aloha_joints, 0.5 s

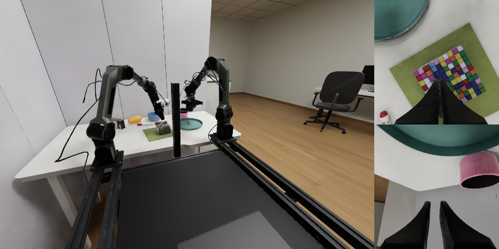R joints 24 99 -48 -77 39 -62, 387 -284 128, 60 -39 -70, 54 84 0, 12. L joints -37 121 -87 -19 58 82, 293 -13 104, -9 -29 -95, -93 36 -2, 0. Camera -613 165 442, 85 -34 -39, -37 -93 0
[-0.646, 2.104, -1.514, -0.339, 1.009, 1.439, 0.00, 0.418, 1.732, -0.838, -1.338, 0.688, -1.090, 0.12]

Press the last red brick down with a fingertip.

[-0.515, 1.914, -1.220, -0.477, 0.861, 1.398, 0.00, 0.418, 1.732, -0.838, -1.338, 0.688, -1.090, 0.11]
